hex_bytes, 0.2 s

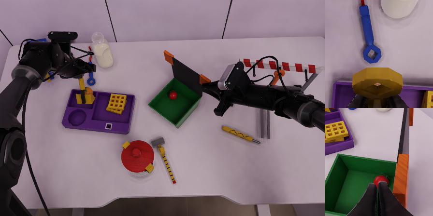R 102 679 393, -77 47 44, 50 1 86, 0. L -273 707 472, 4 92 39, 100 -2 -6, 14. Camera 850, -3 90 44, 100 3 0

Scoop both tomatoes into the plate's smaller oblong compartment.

800800800800800800FFF7FE7FC8047FF80E7FDFFF
